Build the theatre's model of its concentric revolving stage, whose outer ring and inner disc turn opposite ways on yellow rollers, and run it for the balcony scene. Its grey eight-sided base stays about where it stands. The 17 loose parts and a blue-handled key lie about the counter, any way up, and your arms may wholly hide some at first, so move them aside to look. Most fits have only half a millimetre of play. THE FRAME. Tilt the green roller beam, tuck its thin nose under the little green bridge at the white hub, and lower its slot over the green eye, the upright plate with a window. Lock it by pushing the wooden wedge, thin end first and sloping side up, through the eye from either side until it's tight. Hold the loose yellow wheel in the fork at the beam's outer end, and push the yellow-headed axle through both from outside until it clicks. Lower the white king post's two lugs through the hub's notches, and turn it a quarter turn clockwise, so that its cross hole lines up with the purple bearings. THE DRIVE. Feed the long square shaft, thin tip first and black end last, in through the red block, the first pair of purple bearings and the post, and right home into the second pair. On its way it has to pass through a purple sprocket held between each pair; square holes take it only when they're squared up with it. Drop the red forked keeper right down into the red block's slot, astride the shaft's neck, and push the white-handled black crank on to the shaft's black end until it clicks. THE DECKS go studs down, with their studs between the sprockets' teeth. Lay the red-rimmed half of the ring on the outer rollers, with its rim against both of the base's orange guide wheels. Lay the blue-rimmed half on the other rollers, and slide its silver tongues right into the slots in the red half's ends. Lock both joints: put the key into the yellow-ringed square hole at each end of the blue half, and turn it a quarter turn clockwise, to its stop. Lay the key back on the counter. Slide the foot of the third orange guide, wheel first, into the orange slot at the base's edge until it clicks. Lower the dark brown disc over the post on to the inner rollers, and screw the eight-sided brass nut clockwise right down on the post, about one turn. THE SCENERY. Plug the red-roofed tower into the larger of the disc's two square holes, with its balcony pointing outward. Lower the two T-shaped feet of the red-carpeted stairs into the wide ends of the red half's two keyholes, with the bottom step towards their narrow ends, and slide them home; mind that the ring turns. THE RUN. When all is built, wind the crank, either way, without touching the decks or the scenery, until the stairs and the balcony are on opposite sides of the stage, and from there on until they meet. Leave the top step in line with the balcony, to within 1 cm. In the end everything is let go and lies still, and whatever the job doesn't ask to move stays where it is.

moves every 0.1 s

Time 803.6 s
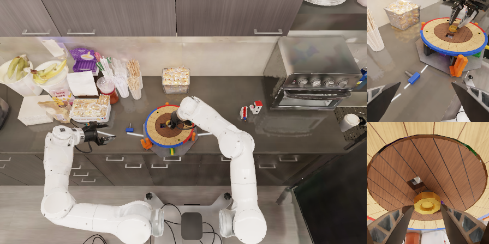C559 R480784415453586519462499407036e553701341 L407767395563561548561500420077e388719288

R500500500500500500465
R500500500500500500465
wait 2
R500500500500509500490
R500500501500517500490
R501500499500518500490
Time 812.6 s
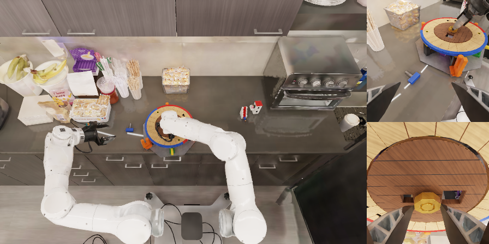C559 R481785416495586550400499491036e544700339 L407767395563561548561500420077e388719288

R498500500500519500490
R498500500501519500490
R498500500501518500490
R499500500500518501490
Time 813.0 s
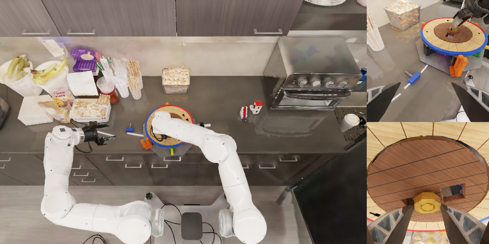C559 R481785416509586550402499519036e536704339 L407767395563561548561500420077e388719288

R499500500500519501490
R498500500500519500490
R498500500500511500490
R498500500
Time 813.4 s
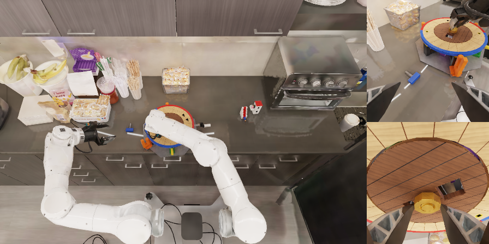C559 R481785416519586547408499538036e529709337 L407767395563561548561500420077e388719288

hold
hold
hold
R500499500500500500518
R500499500500500500518
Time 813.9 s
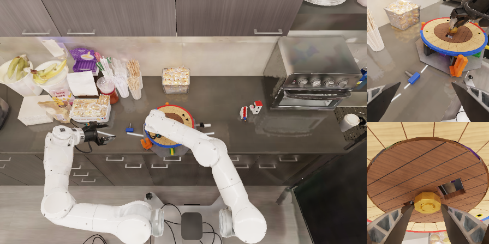C559 R481785416519586547408499539045e529709337 L407767395563561548561500420077e388719288

R500499500500500500515
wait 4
R500502500
R500503500
R500503501500492500500
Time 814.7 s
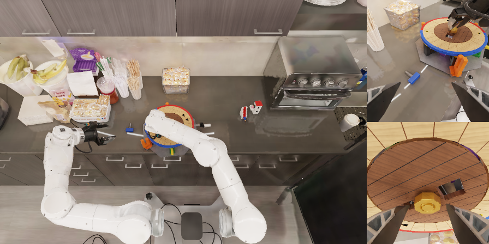C559 R480786416517586548407499536053e530709338 L407767395563561548561500420077e388719288

R500502501500483500500
R503500501500481500500
R503500500500482500500
R503501500500482499500
